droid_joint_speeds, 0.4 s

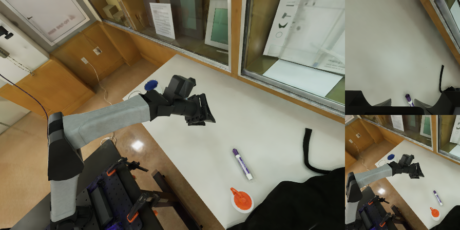R joints -6 140 113 -27 7 -50, 577 -115 135, 57 -18 -80, 50 -70 52, 46. Camera 409 -328 617, 17 60 -79, 70 -64 -33

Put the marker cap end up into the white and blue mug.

[-0.44, 0.22, 0.23, -0.22, -0.09, -0.95, 0.37]
